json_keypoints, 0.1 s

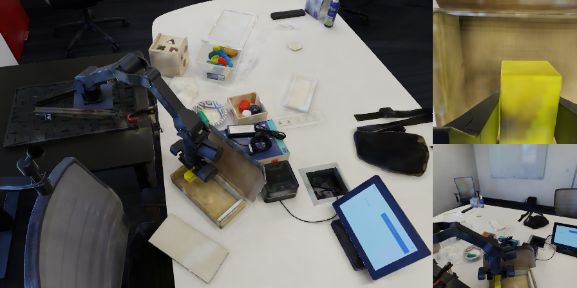R 317 -327 55, 0 -1 -100, 52 -85 0, 27. Camera 243 -975 1045, 14 60 -79, 97 -22 1
{"arm": {"points": [317.6, -325.8, 175.0, 304.9, -306.5, 55.0, 329.2, -346.5, 55.1]}}

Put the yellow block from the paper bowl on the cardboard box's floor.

{"arm": {"points": [318.1, -326.6, 148.4, 306.6, -309.4, 28.4, 328.4, -345.2, 28.5]}}
